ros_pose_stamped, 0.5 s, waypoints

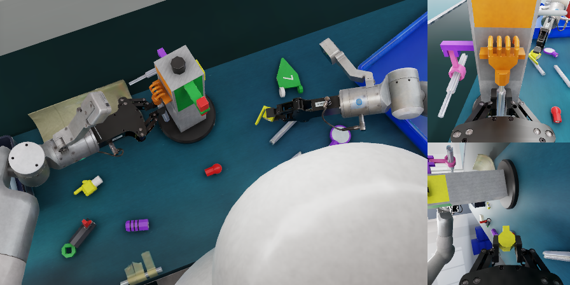R 341 -154 79, 31 89 -34, -11 -32 -94, 21. L 421 69 142, 16 -96 -22, -99 -16 0, 11. Camera 86 84 1034, 25 -10 -96, -37 -93 0
right_pose: {position: {x: 0.3412, y: -0.1545, z: 0.0789}, orientation: {x: -0.806, y: 0.133, z: -0.096, w: 0.568}}
right_gripper: {position: 0.0214}
left_pose: {position: {x: 0.4210, y: 0.0694, z: 0.1419}, orientation: {x: 0.596, y: -0.507, z: 0.475, w: 0.404}}
left_gripper: {position: 0.0111}

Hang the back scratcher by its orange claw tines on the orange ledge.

right_pose: {position: {x: 0.3411, y: -0.1544, z: 0.0788}, orientation: {x: -0.806, y: 0.133, z: -0.097, w: 0.568}}
right_gripper: {position: 0.0000}
left_pose: {position: {x: 0.4213, y: 0.0687, z: 0.1346}, orientation: {x: 0.595, y: -0.509, z: 0.472, w: 0.404}}
left_gripper: {position: 0.0000}
